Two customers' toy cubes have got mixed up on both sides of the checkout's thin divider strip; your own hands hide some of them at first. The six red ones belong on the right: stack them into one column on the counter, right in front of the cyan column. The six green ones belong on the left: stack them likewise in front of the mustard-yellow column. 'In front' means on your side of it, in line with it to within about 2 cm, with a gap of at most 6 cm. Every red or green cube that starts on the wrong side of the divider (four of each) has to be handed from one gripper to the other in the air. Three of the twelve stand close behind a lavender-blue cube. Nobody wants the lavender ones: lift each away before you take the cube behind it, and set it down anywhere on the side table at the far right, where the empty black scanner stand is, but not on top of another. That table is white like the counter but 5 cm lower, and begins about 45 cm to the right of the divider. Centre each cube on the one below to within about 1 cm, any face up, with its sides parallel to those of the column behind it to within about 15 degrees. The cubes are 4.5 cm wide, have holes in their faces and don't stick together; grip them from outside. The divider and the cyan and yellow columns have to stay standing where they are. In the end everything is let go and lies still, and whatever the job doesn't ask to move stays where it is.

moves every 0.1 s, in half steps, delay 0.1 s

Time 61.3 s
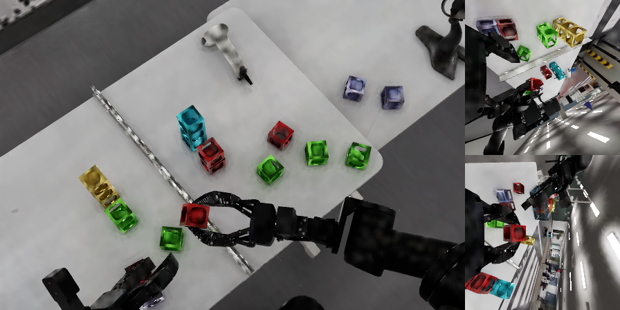C569 R481753317402513518516486598045e611704276 L469755294550548573569428500073e439698169

R513496561488532489490 L483526477485486528500
R513494561488532489490e507500479 L481526476484484530500
R512494563487532491490e500506479 L483528477484484530500
R509494564486534492490 L485526478485486528500
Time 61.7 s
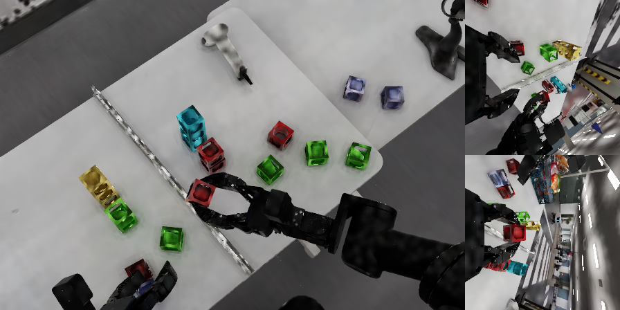C569 R484754329411524538537493592045e614703273 L464760290529565570582446517073e440698164

R510494562487534491490 L486528479485486528500e530520495
R508492561487532491490 L489530478485484528500e534524500
R508490566489532492490 L488530480485484528500
R508490566489532492490 L488530480485486528500
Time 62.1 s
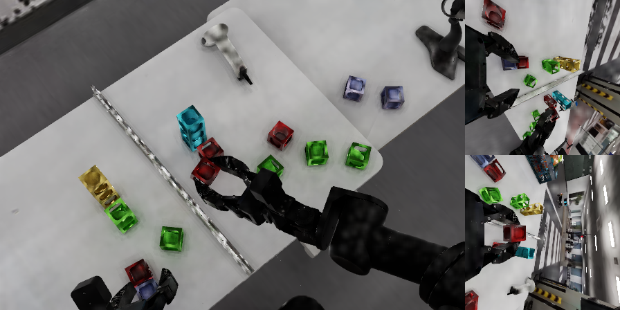C569 R487755342424536555558498581045e611705271 L460766286505576565589467532073e445701164

R503490540493518496490 L500520487491492516500
R502488535495516497490 L499518488491494513500
R507500538494520494490 L489520487489490517500
R503492538496518495490 L494520490491492516500
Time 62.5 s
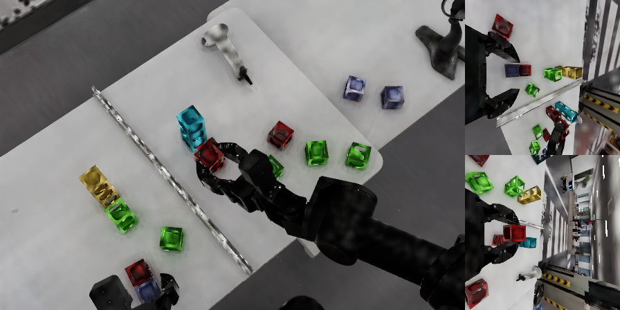C569 R488755350436543563570500571045e605708271 L458770283489580558590483541073e449704165

R503494529495512497490 L496516491493494512500
R502498522496510498490 L500520491494496508500
R503502520498510499490 L501520494494496508500
R503508515496508498490 L498522495494496508500
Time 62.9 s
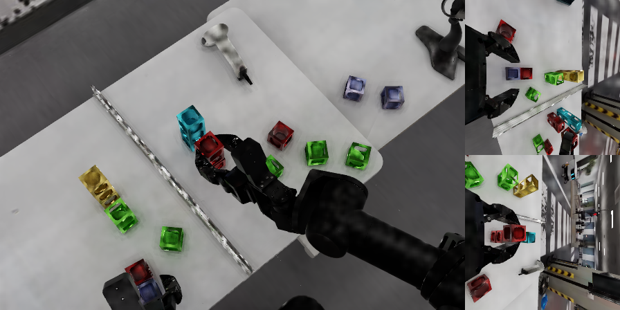C569 R488755355442547567576500565045e600710271 L457772282480581554589492545073e452707167

R505510516497508496490 L500518496496498507500
R504508518497508496490 L496518495496498507500
R505508516496508498490 L497518496496496507500
R504504514498508499490 L497514496495496504500
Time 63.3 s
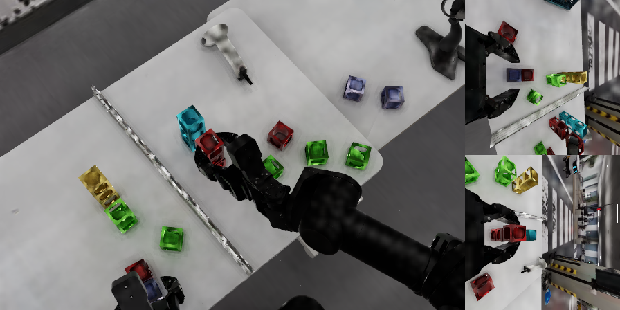C569 R489757357447549569579500562045e597711271 L457775282475582552588498547073e455708169

R504502509 L499508497
R503500504 L497506496
R503500504 L496504498
R503500504 L496504498
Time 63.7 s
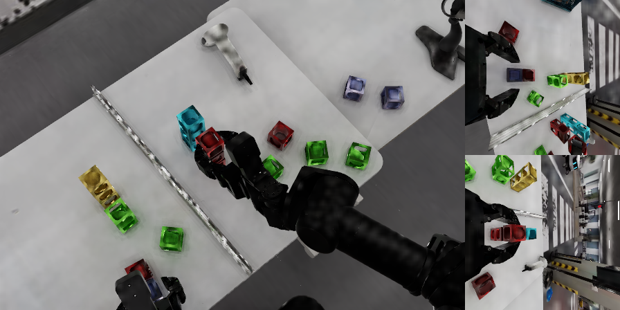C569 R489758358448550569580500560045e596712271 L457776282473582550588499548073e456709170

R503500504 L496502498
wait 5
R500514504 L497514501
R498528508 L497526501
R496530503 L502544501
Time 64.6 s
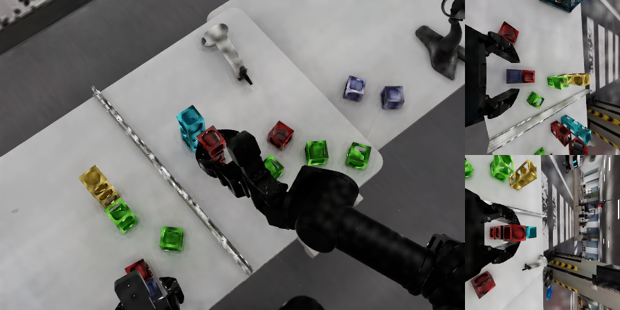C569 R490759360449550570581500559045e595712271 L456778281472582550588500548073e456709170

R495522497 L504556500
R496514495 L504550497500500500483
R496508495 L504536497500500500483
R497504496500498500525e507496513 L505520498498500499460
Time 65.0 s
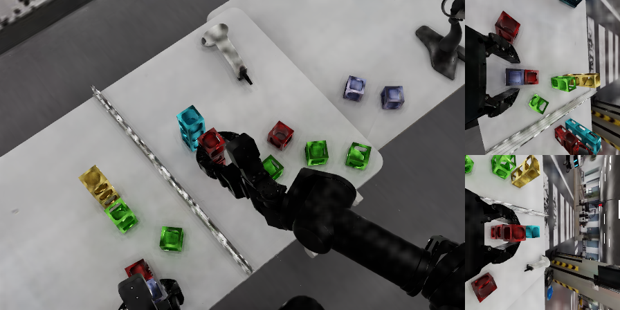C569 R489763360449550570581499559045e594712271 L455787282472582551587500548067e457710171

R496502498500498500525e507496513 L508512498498500499460
R498502499500498500522 L504504500500500500460
R497502496499498502511 L503502499500500500460
R505492487 L505488496501502498460
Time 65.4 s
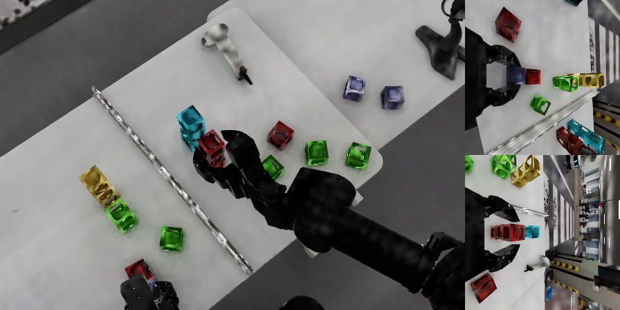C569 R489763360449550570581500559066e595712272 L456789282472582550587500549044e458710171

R511482479 L506474494501502498460
R520470467500496500500 L505458496504504493490
R523460462502494501500 L508450498508506486490
R518468450508480502500 L510452507512510477490
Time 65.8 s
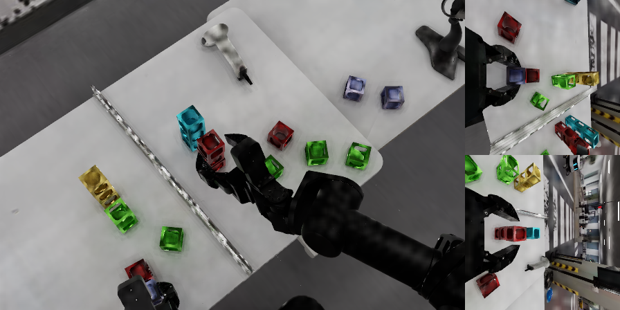C569 R492759355447550569579500561068e600710271 L457783281476582552589496546044e455708169

R505476439512466504500 L518458517515516472490
R503486431510462503507 L517462523517516473490
R499486429510462503507 L517460527518516471490e481484490
R497488430512462504505 L521462529516516470490
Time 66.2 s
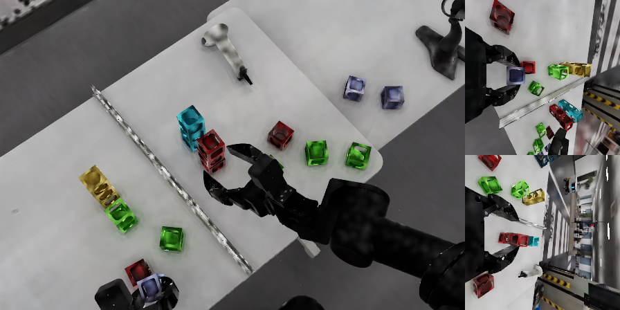C569 R493754344432543559564496577070e613703272 L462775285500578562590473534044e449704165

R497492430512462504500 L515468526516514470490
R498494428512462504500 L517470527516514470490
R498496431511462501500 L517470527516514470490
R498498431511462501500 L518468530516516470490
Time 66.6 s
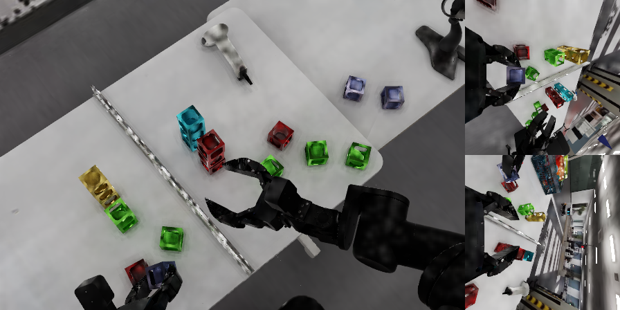C569 R492751331417536542541490590074e621696275 L468768290524568570584450519044e446702165

R497494433512462504500 L516470529515516472490
R498498431510462503500 L518470530515514472490
R500498432511462501500 L525472529514514469490
R501498460506478501500 L514486516508508481490
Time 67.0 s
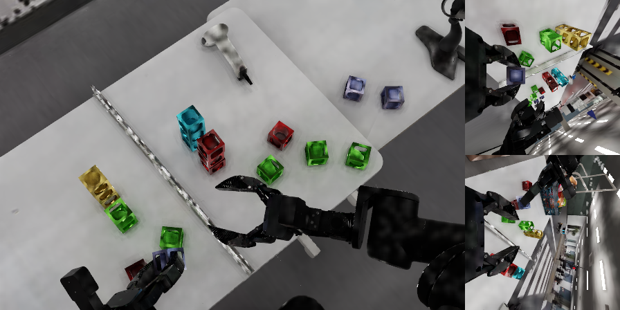C569 R491749317407531521516483597074e625692279 L472761296546551573572431503044e443702170

R499498468506480501500 L511486517509510482490
R496496457508476502500 L523478521513514475490
R498498470506482501500 L513486518509508484490
R499498477502488501500 L510488515508508486490
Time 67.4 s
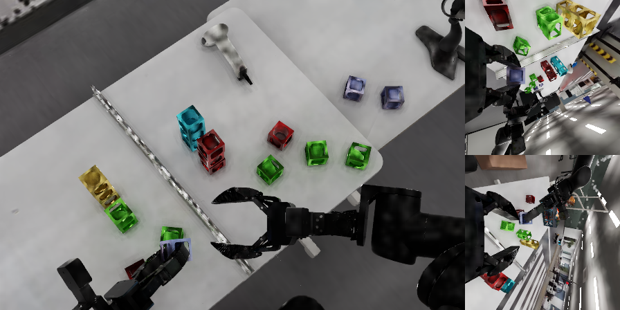C569 R490748310405529508501478597074e625690282 L476757300558538572562422492044e442702176

R499498481502490501500 L517484516509510482490
R499498481502490501500 L512488516506508485490
R500500484502492501500 L510492512504506488490
R501500489 L507492508504504493490
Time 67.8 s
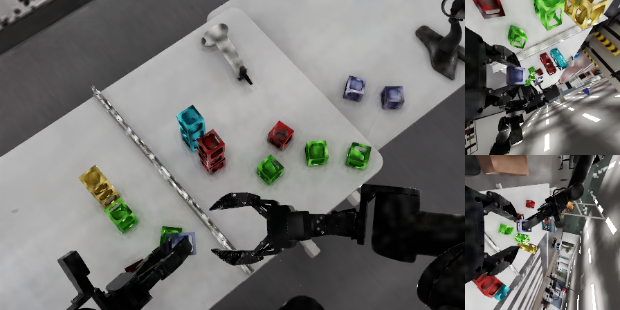C569 R490748307404528502495476597074e625690283 L478754303566528570552416485044e442703181

R501500489 L508492506503502495490
R501500489 L510492507
R500500487 L510490510502502496490
R500500487 L509490509
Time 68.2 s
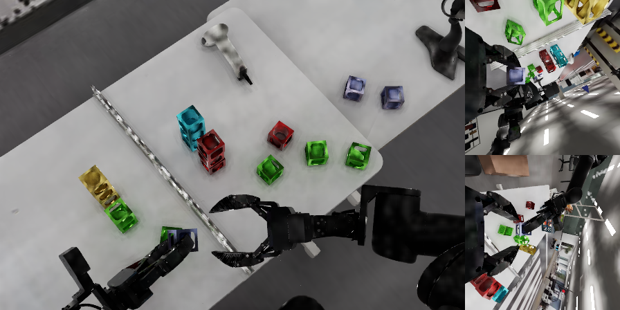C569 R490748305404528501494476597074e625690283 L479753304567525569549415483044e443703183

R501500489 L506492506
R499500493 L504496502
R500500496 L504498502
R500498496 L504498502
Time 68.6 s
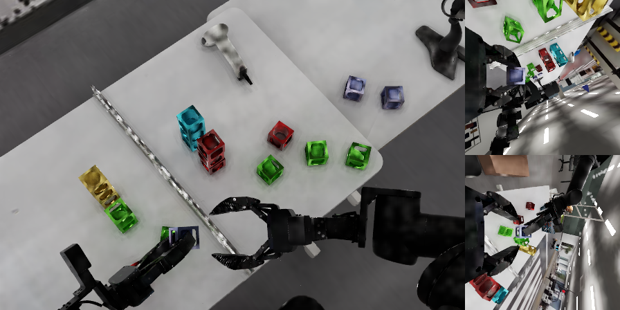C569 R490748305404528501494476597074e625690283 L480752305568525569549415482044e443703184

R500498496
hold
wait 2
R486504497
R471508496500498500500
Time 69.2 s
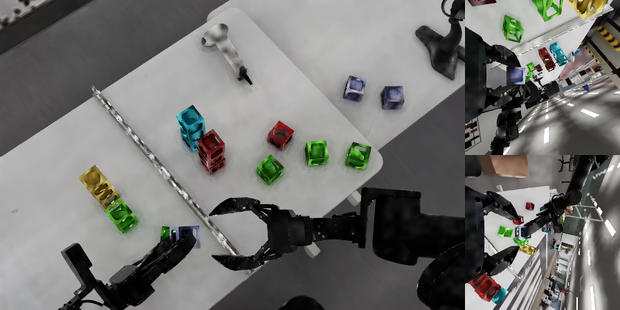C569 R490748304404529501494476597074e625690283 L480752305568524569549414482044e443704184

R450512496
R440518502
R447514501501498503484
R462510503502498501484
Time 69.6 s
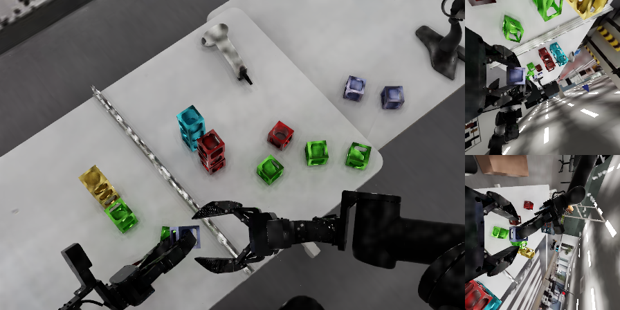C569 R480750303404528500493476597073e619696282 L480752305568524569549414482044e443704184

R478508502500500500460
R488504501500500500460
R496504500500500500460
R498502499500500500460
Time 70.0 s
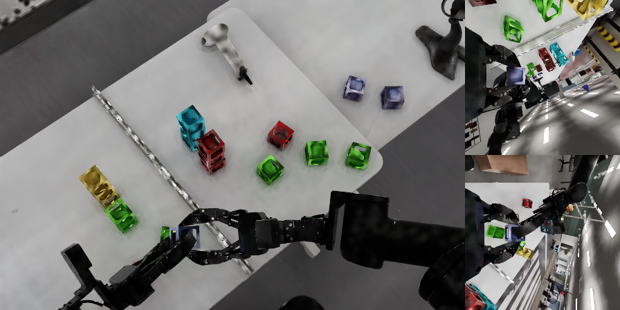C569 R477751304404528500493475597045e615699282 L480752305568524569549414482044e443704184

R498502499498500499460 L501498498501500498530
R498502499498500499460 L501498498501500498530
L490494490501500498527
L480496478500500500514
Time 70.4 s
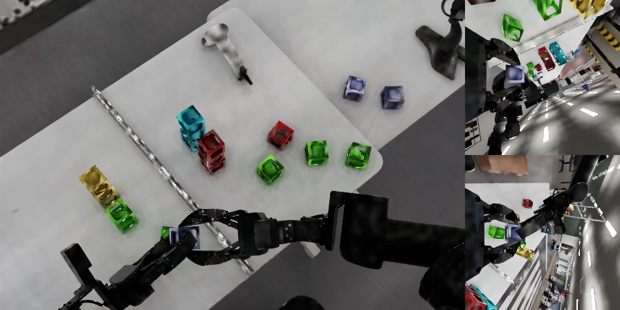C569 R477752303404528500493476597045e615699282 L480751305568523569548414481064e442703184

R513494500 L465496468500500504505
R527492501 L459494462499500506500
R544492512498510499490 L466508479499498520500
R552492526495518497490 L476522498499496531500
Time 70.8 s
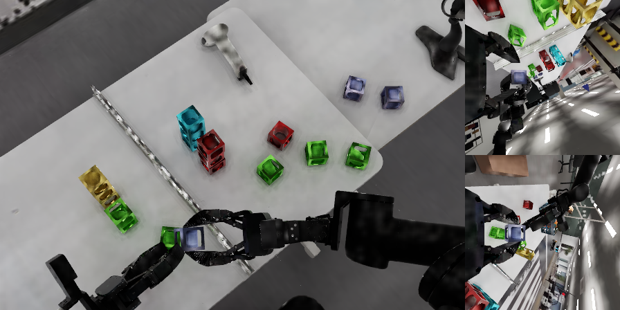C569 R480751304404528501494476597045e618697282 L474751300567527569552417482073e439701179

R558496531493520496490 L491524509500498534500
R559496538495520497490 L493528510498498533500
R559498538495520497490 L498526512499498531500
R560496541495520497490 L497524514500498530500
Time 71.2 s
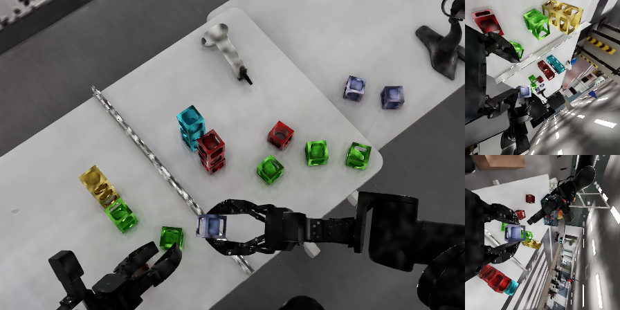C569 R491751310406530513507481598045e625691280 L471756302557542570571431484073e439700178

R559496543492520498490e530472482 L500522513499500527500
R557498542492520498490e528474481 L500522513499500527500
R557498542495520497490 L499520515499498527500
R557498542495520497490 L501520514499498527500
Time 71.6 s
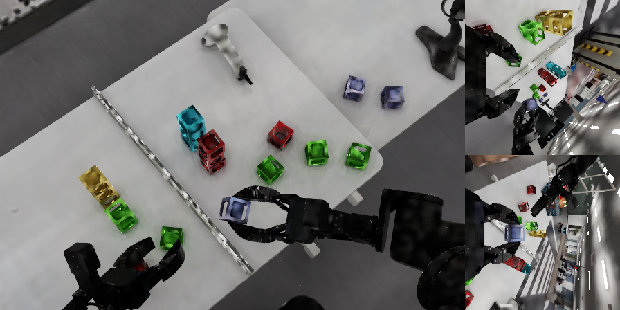C569 R503751319409533525521486597045e631685277 L470761305546553571584447485073e439701179

R557498542495520497490 L501518514500500525500
R557498542495520497490 L501518512498500524500
R559498543493520496490 L499518511499498522500
R559498543493520496490 L501516512500498521500
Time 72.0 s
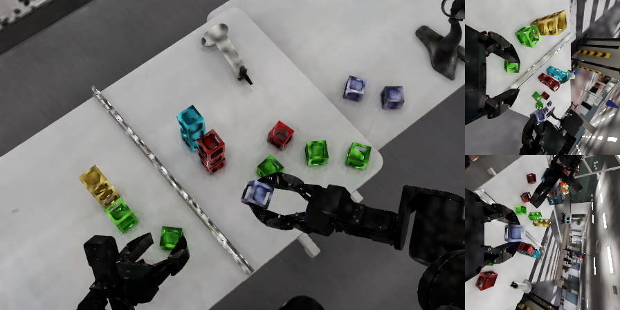C569 R516751328415537537537491593045e636679275 L469765308533562571593465487073e441702182

R556502544495520497490e515482481 L500518509499498520500
R556504544495520497490e512486477 L500518509499500520500
R559506543493520496490 L498516508499500518500
R559508543493520496490 L498514508499500518500
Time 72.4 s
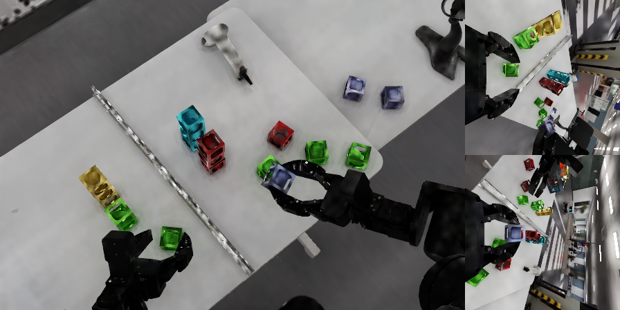C569 R526752336421540546547494588045e639676272 L469768310525566571596477488073e442703184

R557510542495520497490 L499514506498500517500
R558512545495522497490 L501512507499500515500e517510511
R560514546493522496490 L499512506500498513500e517510507
R560514544493520496490 L501514503501498512500
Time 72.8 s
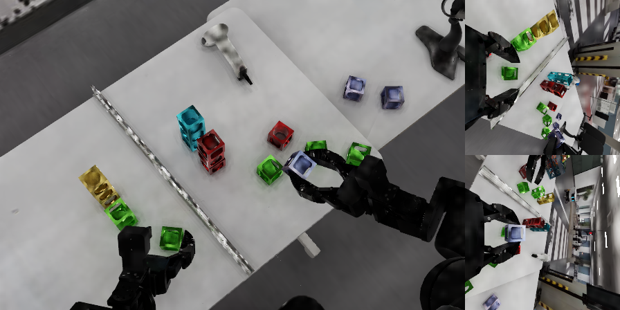C569 R537754344428544554560497580045e640674270 L469770312517569571599488488073e444705186

R560516544494520494490 L498516499498500512500
R560520544494522494490 L501516498499500511500
R557520542495520497490e498508483 L497512501499498511500
R557520542495520497490e498510483 L498512499500498509500
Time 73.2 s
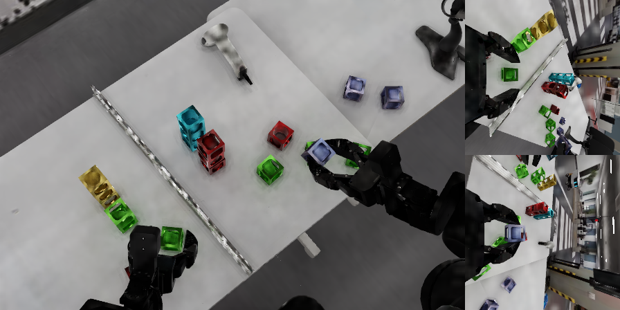C569 R548757352438548562570499571045e641673268 L469773312511570571599496489073e446706187

R556520544495522497490 L502512496
R555518545495522497490 L500514496
R556522544493520496490 L497516496
R558522545493520496490 L497514496
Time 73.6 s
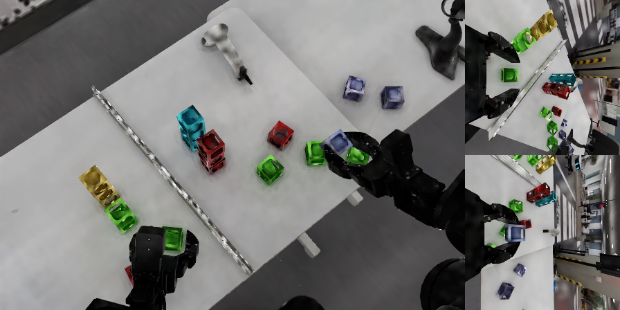C569 R561763361450553568581502559045e640676266 L468774312508570571599499489073e447706187

R556524544495522497490 L500512496
R554526543495522497490 L502510496
R553528542493520496490 L502508496
R554528543493520496490 L500506496
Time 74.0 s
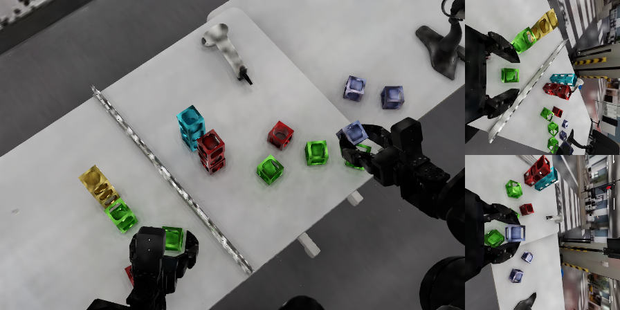C569 R570768368459557571588503548045e638678267 L469775312508570571599499489073e447706188

R554526543495522497490 L500504496
R555526541495522497490 L499504497
R553528540493520496490 L499504497
R553530540493520496490 L498502499
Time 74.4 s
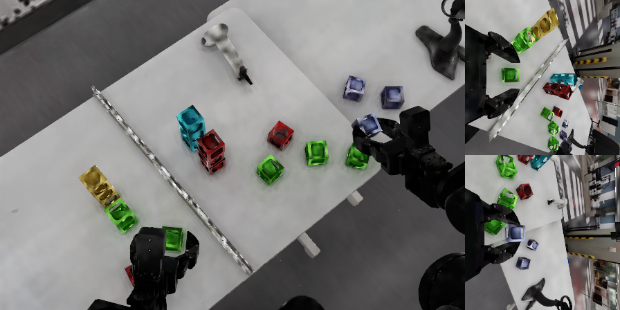C569 R581774375471562573594503534045e636682269 L469776312508570571599499489073e447706187

R553530542495520497490e478530511 L498502499
R552530539495522497490e476530510
R553530540493522496490
R551528541495520497490
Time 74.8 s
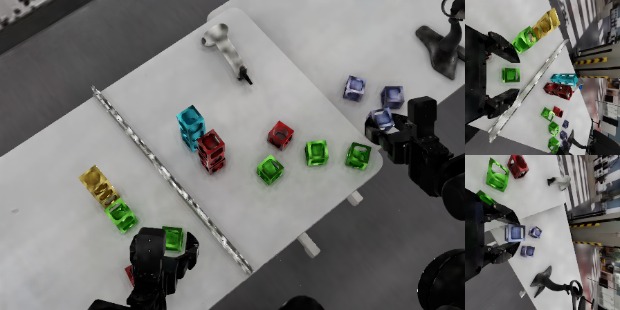C569 R591780383484566574598502520045e632686271 L469776312508570571599499489073e447706187

R531518523496512498490
R526518519496512498490
R528520520495512497490
R530520521496512498490
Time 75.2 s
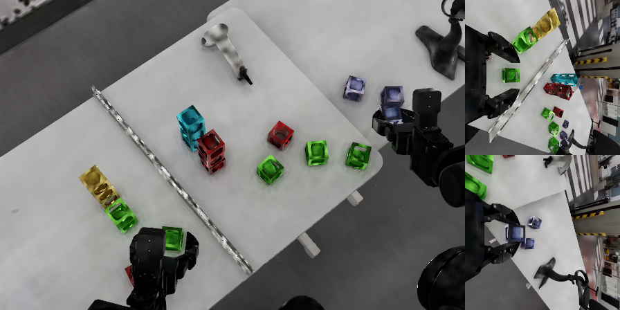C569 R598784388492568573599501510045e629689275 L469776312508570571599499489073e447706187

R519512515498508499490
R513516509498506499490
R508518506498506499490
R507520504
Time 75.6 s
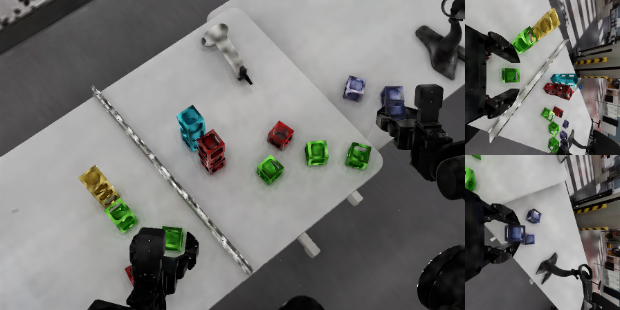C569 R602788391496569572600500505045e626691277 L468776312508570571599499489073e447706187

R507516504498504499490
R507514504
R504512505498504499490
R505514503498504499490
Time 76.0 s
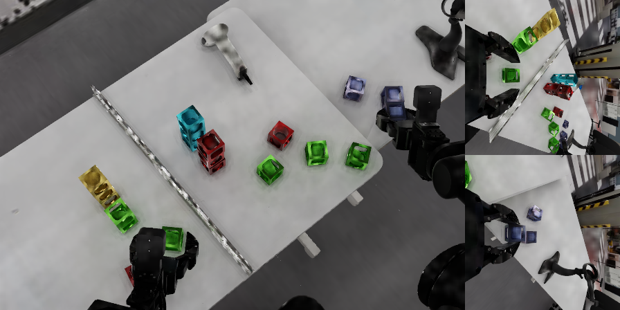C569 R603791391498570571600500503045e624693278 L468776312508570571599499489073e447706187

R504510502
R503506499
hold
hold
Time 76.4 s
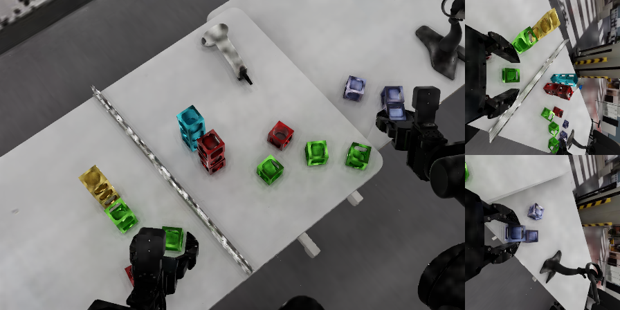C569 R603792391500570571600500501045e622695279 L468776312508570571599499489073e447706188

hold
R502514505497502501490 L500512500
R502528510 L500526500499498502500
R501530507 L504546497
R501524503 L506556497
R502516501 L504552493496500498483
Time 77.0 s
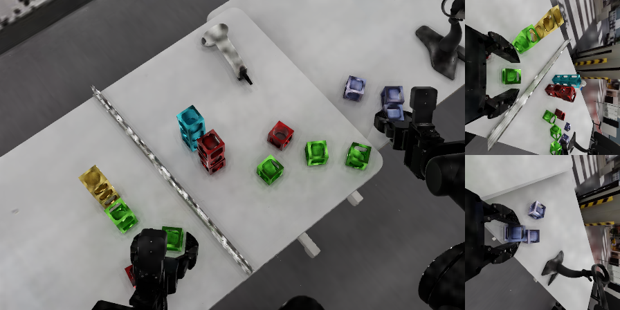C569 R604797393500571570600500500045e619696281 L468782313507570571600501490073e449707188

R500510500 L505538496498500499483
R500506500500500500525 L503520499500500500460
R500502500500500500525 L505512498498500499460
R500500500500500500522 L504504500498500499460
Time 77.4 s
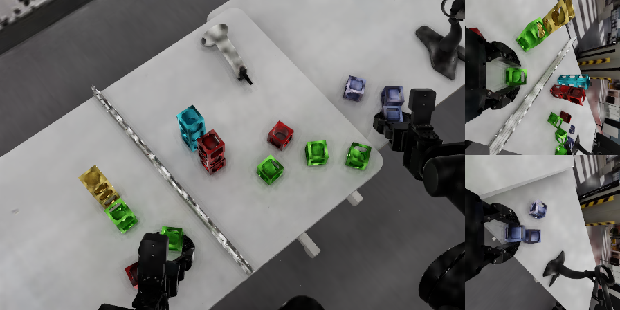C569 R604799393500571570600500500057e618697282 L468788312507571570600500490044e450708189

R500500500500500500511 L504502500500500500460
R500490491 L501488498500500500460
R500480484 L501474498500500500460
R503464474 L499450502501492498490
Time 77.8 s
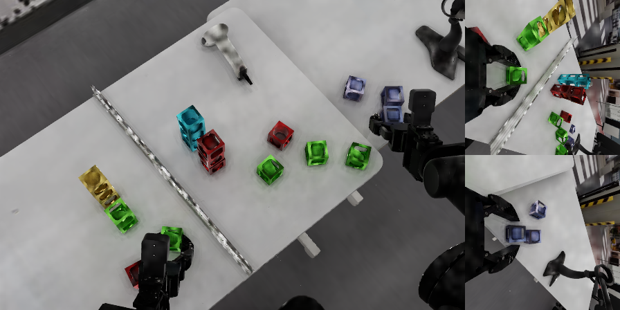C569 R603798392500571570600500500068e619697281 L468787311507571570599500490044e450708189

R502454471 L496434503501484498490
R492452464496504500500 L488428510503474499490
R481454460493510501500 L477430513502466501490e542520498
R465454463495512502500 L473432517501464498490e552524510
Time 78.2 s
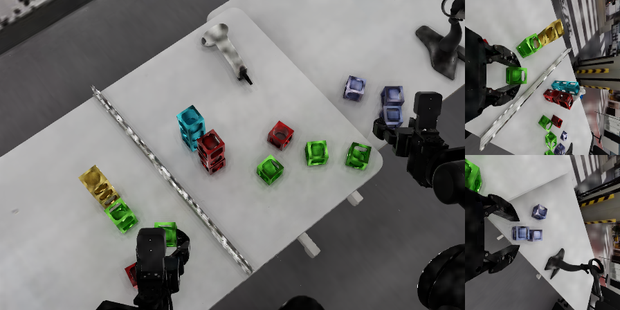C569 R603790385502573568600500497068e626693275 L465776312496571570600501505044e452709188

R461460463495512502500 L467436519502462496490
R455466460494510503500 L456440519503462499490
R456466463495510502500 L458444519501464498490
R455468462495512502500 L450452521501464498490
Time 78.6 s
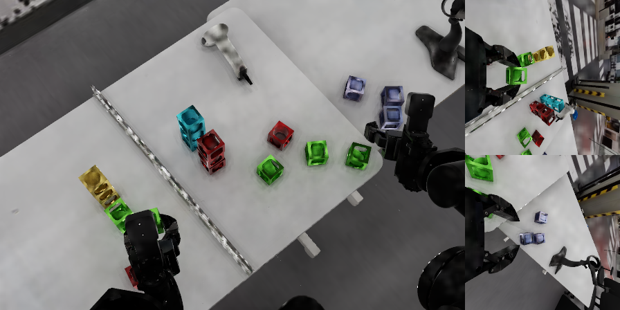C569 R596783377508576565599500488068e628692270 L458763315478571567595501531044e462713192

R452468463494512503500 L446456525501462498490
R452470463494510503500 L440474522500464500490e507494547
R455470469495510502500 L443484526501468498490e489490542
R467480480497506501500e484518487 L457494516499480502490
